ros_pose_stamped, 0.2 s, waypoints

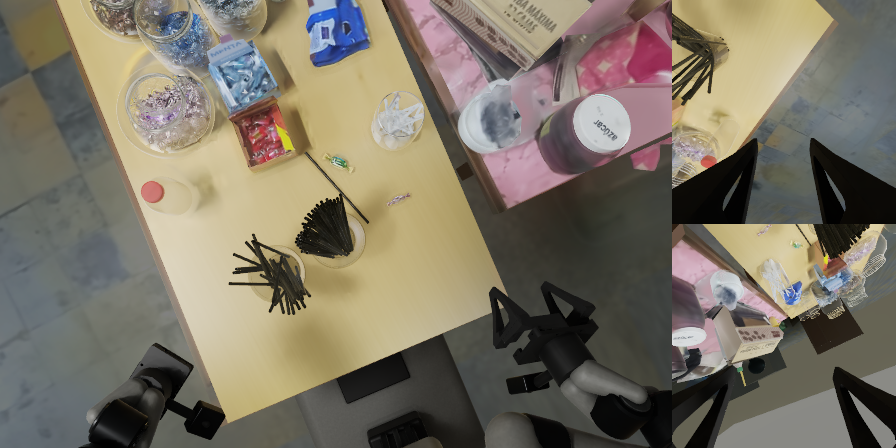R 277 -257 422, 78 3 -62, 30 86 41, 89. L 358 273 323, 6 2 -100, -58 82 -2, 47. Camera 435 -41 1282, 3 -2 -100, -38 -92 0
right_pose: {position: {x: 0.2765, y: -0.2570, z: 0.4219}, orientation: {x: 0.231, y: 0.870, z: 0.126, w: 0.418}}
right_gripper: {position: 0.0894}
left_pose: {position: {x: 0.3582, y: 0.2726, z: 0.3233}, orientation: {x: -0.303, y: 0.953, z: 0.002, w: 0.031}}
left_gripper: {position: 0.0474}

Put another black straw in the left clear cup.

left_pose: {position: {x: 0.3559, y: 0.2740, z: 0.3255}, orientation: {x: -0.304, y: 0.952, z: 0.003, w: 0.031}}
left_gripper: {position: 0.0481}
